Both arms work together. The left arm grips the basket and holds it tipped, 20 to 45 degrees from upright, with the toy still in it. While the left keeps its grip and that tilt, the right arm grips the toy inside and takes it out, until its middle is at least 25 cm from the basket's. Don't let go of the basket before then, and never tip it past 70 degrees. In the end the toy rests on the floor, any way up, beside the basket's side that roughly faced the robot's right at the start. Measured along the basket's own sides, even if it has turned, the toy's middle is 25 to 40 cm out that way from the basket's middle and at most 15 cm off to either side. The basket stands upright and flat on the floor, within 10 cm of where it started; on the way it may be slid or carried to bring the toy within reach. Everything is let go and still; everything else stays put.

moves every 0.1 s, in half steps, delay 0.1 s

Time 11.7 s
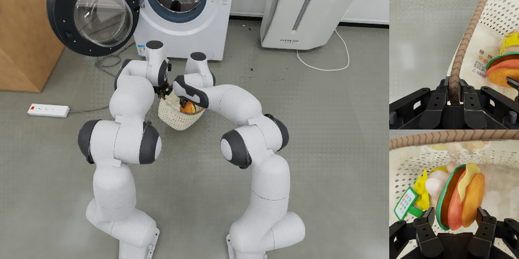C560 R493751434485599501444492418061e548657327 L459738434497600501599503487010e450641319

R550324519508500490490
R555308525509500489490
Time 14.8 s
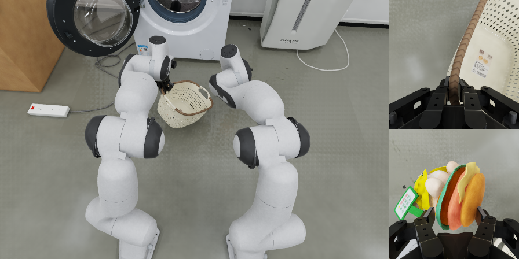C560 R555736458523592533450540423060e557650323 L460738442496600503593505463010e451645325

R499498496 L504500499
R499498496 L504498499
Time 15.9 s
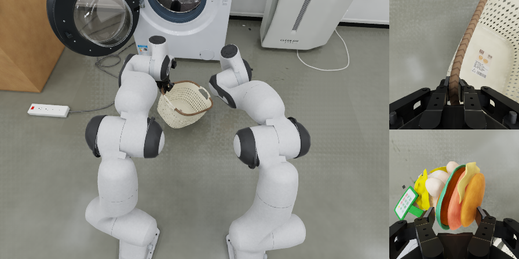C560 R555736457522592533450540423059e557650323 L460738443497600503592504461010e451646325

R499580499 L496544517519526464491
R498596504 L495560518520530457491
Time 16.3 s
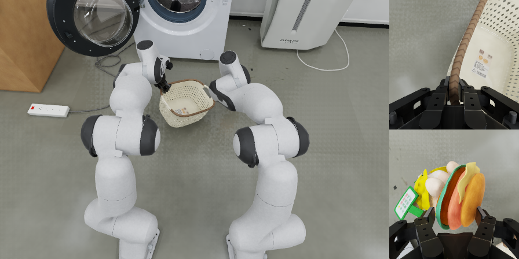C560 R554746455522592531451538421059e557652325 L460744447515598510585492448010e447646327

R502596514501508499490 L502572520516528458491
R504580513501508499490 L508574520512522465491
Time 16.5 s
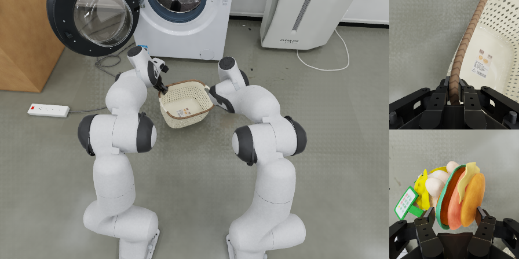C560 R554754455521593531451538421059e557654327 L459749449527595513579485440010e444648329

R502568514503506497490 L512574519507516469491
R502554514503506497490 L513568518501506480491
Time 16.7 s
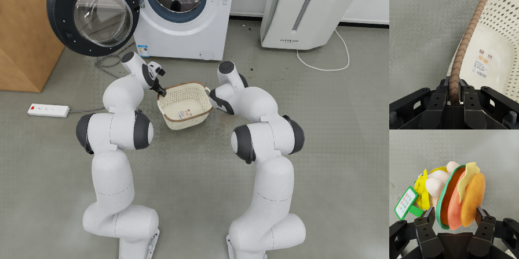C560 R554760455521593530450537422059e557656329 L458755449537592513573480435010e441650332

R501546513503506497490 L515562516496498487491
R501536513503506497490 L516548512495496491491
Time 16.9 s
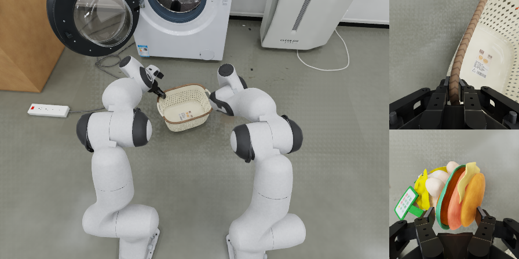C560 R554764455521593530450537422059e557658330 L458761450541591512571477433010e440653335

R501528513502506496490 L517534509496494493491
R501520513502504496526 L513518505499496496531
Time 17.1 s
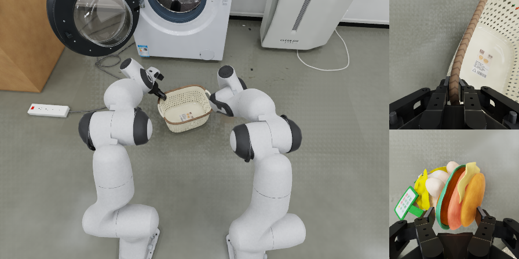C560 R554766455521593530450537422059e557659331 L459764451542590511571475434010e440655338

R501512513503504494526 L507514499497496497531
R499508514504504496526 L506512497499496499531
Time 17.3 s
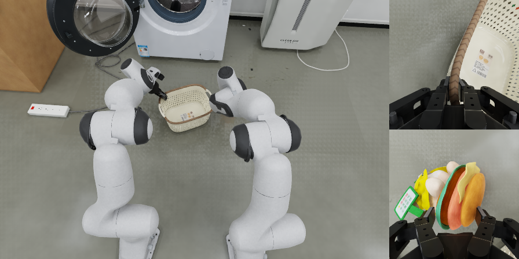C560 R554767455521593530450537421062e556659331 L459765451543590511571474434014e440656338

R499508514504506496520 L504512499499496499521
R501510513503506497508 L504512499499496499510
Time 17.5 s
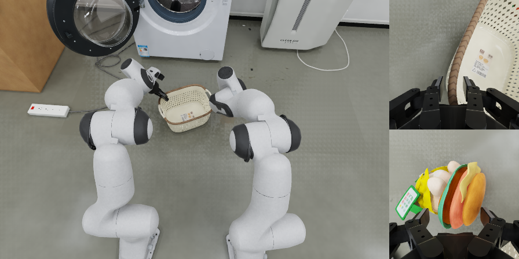C560 R554767456521593531450537422081e556659331 L459765452543590511571474434035e440656338

R501510510502506496500 L504512496
R502510511502506496500 L504512496
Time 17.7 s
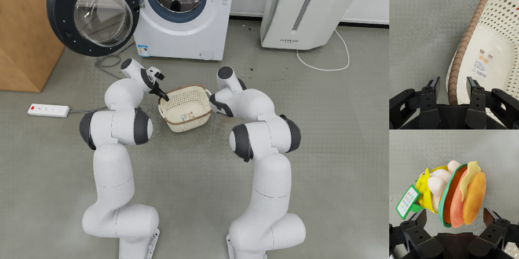C560 R554767456521593531450538422085e556659331 L459765452543590511571474434040e440656338

R502510511502506496500 L504512496
R502510511502506496500 L504512496
R501510510502506496500 L504512496
R501510510502506496500 L504512496
R501510510 L503512497
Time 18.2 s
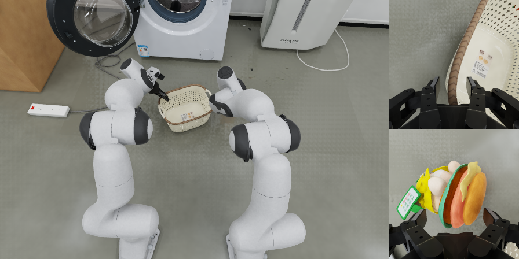C560 R554767456522592531450538422085e556659331 L460765452544589511571473435040e440656339

R496486501 L492486494
R492462494 L481460491
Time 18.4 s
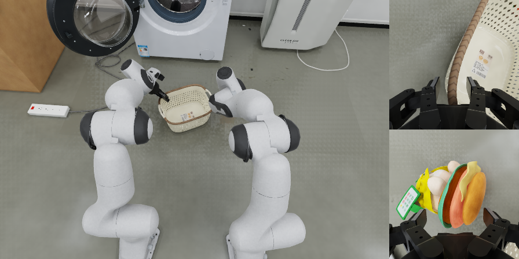C560 R554767456522592531450538422085e556659331 L460766451544589511571473435040e440657339

R487426480 L464428481
R486394464 L452402471
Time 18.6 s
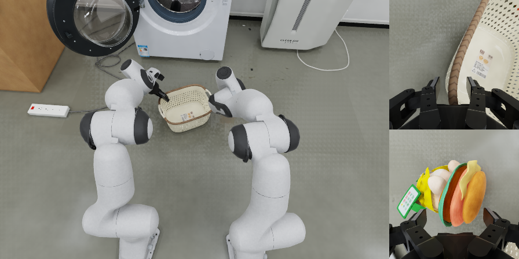C560 R553765456522592532450539423085e555659331 L459765452544589511571473435040e440656338

R490380450 L446392455
R493382439 L446396441
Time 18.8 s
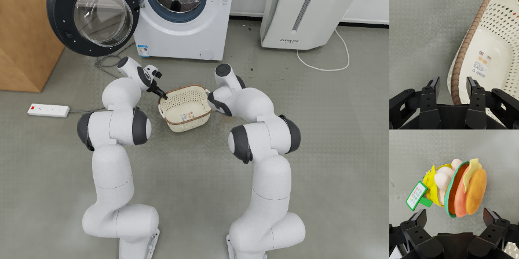C560 R552759456523592532450540423085e555656328 L456759452544589512572473436040e439654336

R497404438 L455418433
R500428441 L462438429496502504500
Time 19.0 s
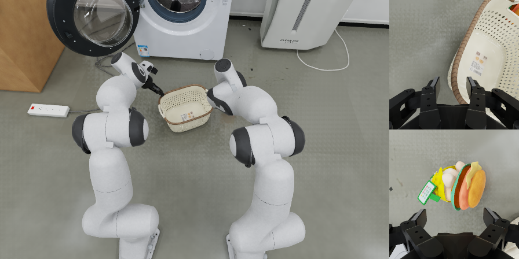C560 R551749453524591533450541424085e555651324 L453751451545588513572473436040e437651333

R499460452 L475464439494504505500
R497484464494500503500 L483482451495504507500
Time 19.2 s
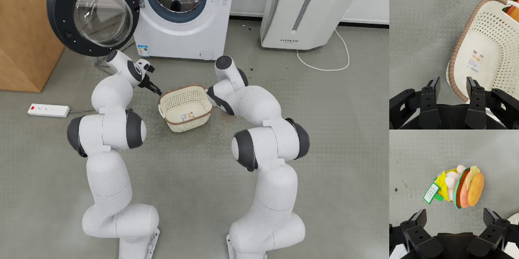C560 R552743451525591533449541424085e555648320 L451747448546588513572472436040e437648330

R496500471494500503500 L488494463495504507500
R494506478494500503500 L489498467495504507500
